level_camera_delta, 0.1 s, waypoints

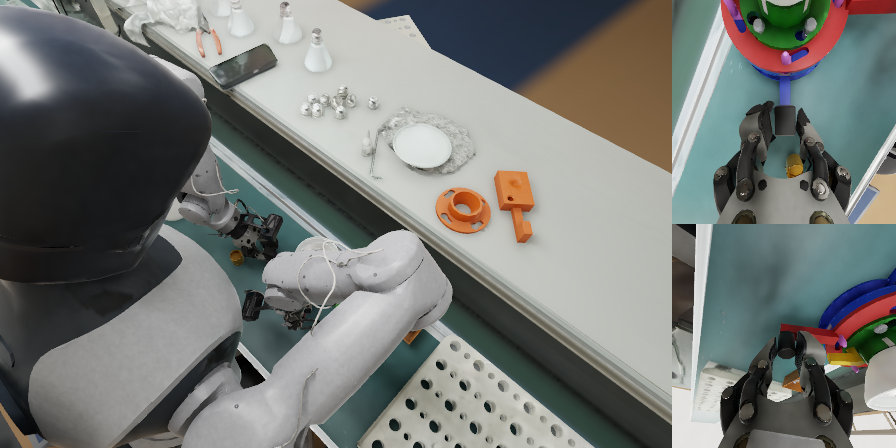R -95 974 313, 0 100 1, 13 -1 99, 25. L -188 992 504, 59 79 -19, -30 0 -95, 29. Camera 1065, 0 85 52, 100 0 0

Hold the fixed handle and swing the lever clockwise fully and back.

R499492504499500500515 L496494498500499501520
